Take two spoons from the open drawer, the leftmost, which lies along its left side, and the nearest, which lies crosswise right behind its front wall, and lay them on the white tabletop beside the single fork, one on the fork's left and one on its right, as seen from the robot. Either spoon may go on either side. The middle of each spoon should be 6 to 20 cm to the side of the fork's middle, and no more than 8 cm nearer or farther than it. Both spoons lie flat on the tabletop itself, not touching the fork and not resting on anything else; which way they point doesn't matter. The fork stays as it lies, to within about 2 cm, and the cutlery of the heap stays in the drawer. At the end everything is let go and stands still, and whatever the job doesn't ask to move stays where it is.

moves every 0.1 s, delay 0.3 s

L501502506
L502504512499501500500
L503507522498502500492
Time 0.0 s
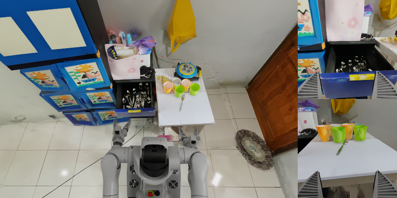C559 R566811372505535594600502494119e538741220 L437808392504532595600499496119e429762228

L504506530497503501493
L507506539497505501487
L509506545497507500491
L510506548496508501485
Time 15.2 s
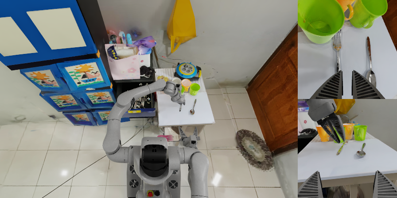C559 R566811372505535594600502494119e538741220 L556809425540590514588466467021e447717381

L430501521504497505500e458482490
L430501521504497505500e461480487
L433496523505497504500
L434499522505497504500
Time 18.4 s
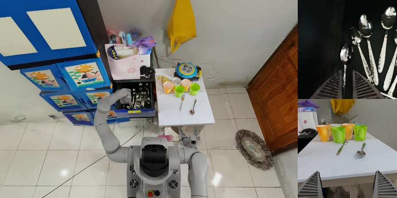C559 R566811372505535594600502494119e538741220 L426869462479594528597517516021e418735379

L495509500498502502500
L491516500498505504500
L488523499498508505500
L493521497498505503500
L498517497
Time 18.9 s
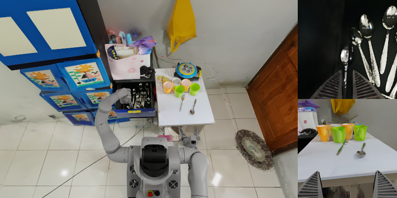C559 R566811372505535594600502494119e538741220 L424871463477593528597520513021e421736380

L500513498
L500511497
L500508497
L499507497
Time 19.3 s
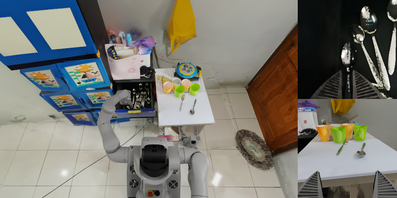C559 R566811372505535594600502494119e538741220 L422878463476593528597522508021e426740381

L499505497499501500480
L499503497499501500479
L499502497500500500493
L499502497500500501494
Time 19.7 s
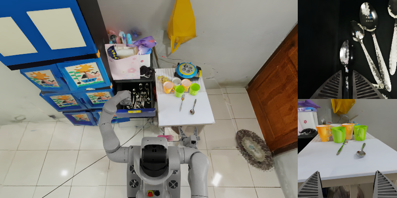C559 R566811372505535594600502494119e538741220 L423880463477593528597522508007e427742381

L500498498500500500494
L501494499
L503480501500501498494
L507469502501502497494
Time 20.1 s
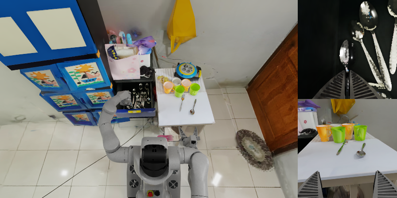C559 R566811372505535594600502494119e538741220 L423880463477593528597522507007e425741380

L507465502501502498494
L506466502502502498494
L503479502e484490495
L499492502
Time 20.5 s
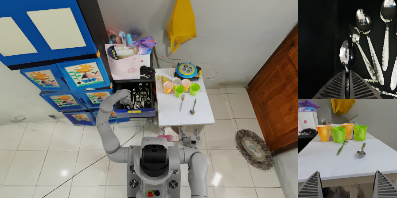C559 R566811372505535594600502494119e538741220 L425870463479593529598520505007e420735380

L497502498
L497503496
L497502498
L498502498
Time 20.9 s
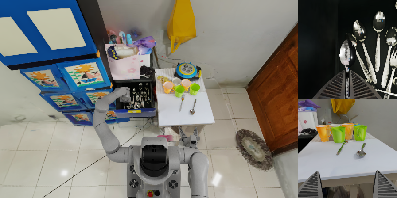C559 R566811372505535594600502494119e538741220 L427865464482593531598518504007e416731379

L498502498
L498502498
L498501498
L498501498
L499501499
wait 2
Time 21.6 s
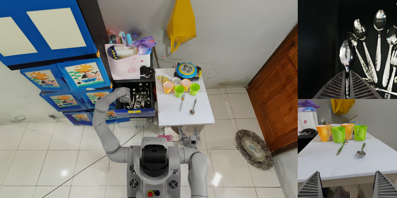C559 R566811372505535594600502494119e538741220 L426865463481593531598518504007e415731378

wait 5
L502492500500501498494
L505483499501502497494
L512466500502505495494
L515455499503507494494
L521444498503508492494
L525439495503509491494
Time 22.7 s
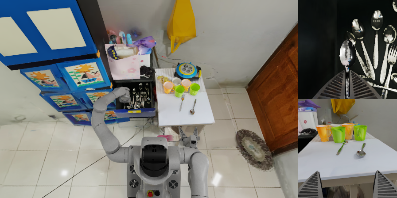C559 R566811372505535594600502494119e538741220 L429860462486594531599515501007e410727376

L531439491502509492494
L534442487501509492494
L539446485501509493494e485483484
L543450482501508494494e489486487
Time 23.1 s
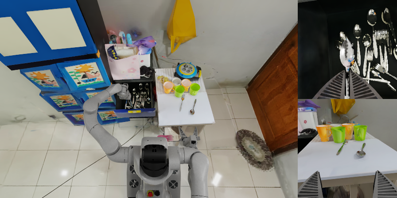C559 R566811372505535594600502494119e538741220 L439838459500594535599505489007e400717370

L546462476499508496494
L550465476499508497494
L555469476499507498494
L558474476499506499494
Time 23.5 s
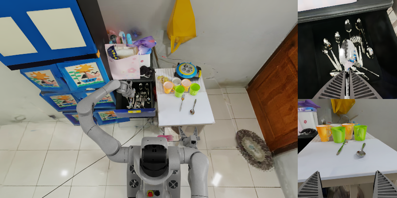C559 R566811372505535594600502494119e538741220 L455820451511593534597497477007e397710365

L561480477499505499494
L563484477499505500494e531477512
L564489477498504500494e539476514
L565488479499503501494
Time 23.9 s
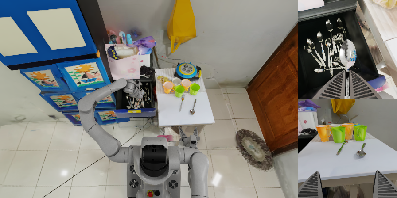C559 R566811372505535594600502494119e538741220 L476810440515594531595494470007e403704367

L565493480498502501494
L566497481498502501494
L566501484497502501494e561489511
L566505484496502502494e567492507
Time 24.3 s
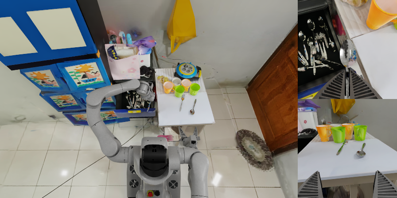C559 R566811372505535594600502494119e538741220 L501807431515595527594494467007e419697373

L560504491498502502494
L555508492498502501494
L542516492497501501494
L533520492497501501494e540511498
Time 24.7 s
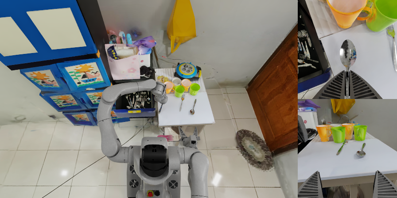C559 R566811372505535594600502494119e538741220 L525808425514596523594495465007e441696376

L521520494e528508498
L513518496
L507514497
L504511499
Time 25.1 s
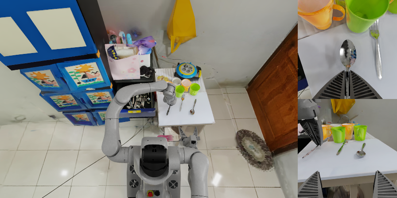C559 R566811372505535594600502494119e538741220 L538815424513597520593495465007e456700376

L502507500
L501505500
L501503500
hold
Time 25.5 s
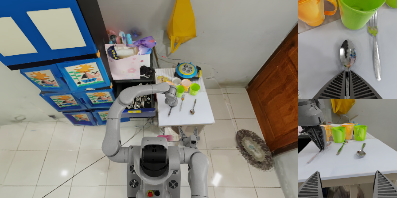C559 R566811372505535594600502494119e538741220 L540819423513597520593495464007e459702376

hold
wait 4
L500499500499500500518
L500499500499500500518
L500499498500500500515
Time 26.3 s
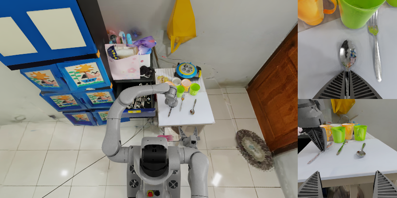C559 R566811372505535594600502494119e538741220 L540820423513597520593495464007e459703376

L501498497
L500490497
L498482498501500499500
L493465496503502496507
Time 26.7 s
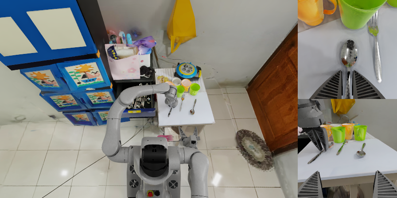C559 R566811372505535594600502494119e538741220 L540820423513597520593495464023e458702376

L486451496504503494507
L484455500504503494508
L485465502504502495506
L489477501503502496505e479479490
